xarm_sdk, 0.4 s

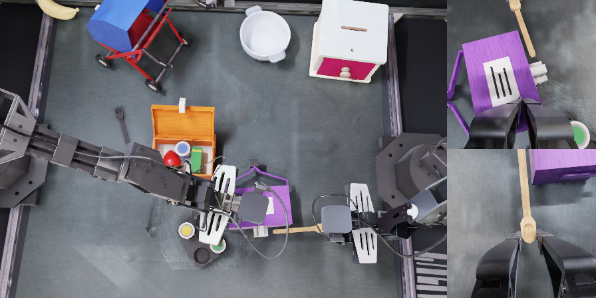R -119 -247 49, -5 51 -86, 100 8 -2, 16. L -101 -65 69, -9 -56 -82, -98 17 -1, 0. Camera -196 -25 939, 26 0 -97, 4 -100 1
right.set_servo_cartesian([-118.6, -246.9, 49.1, -179.0, -30.9, 93.8])
right.set_gripper_position(213)
left.set_servo_cartesian([-100.9, -65.0, 68.8, -179.5, -34.8, -100.3])
left.set_gripper_position(0)

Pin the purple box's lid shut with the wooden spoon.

right.set_servo_cartesian([-118.3, -240.4, 49.4, -179.1, -30.9, 94.0])
right.set_gripper_position(14)
left.set_servo_cartesian([-103.2, -60.1, 59.5, -179.6, -33.3, -100.8])
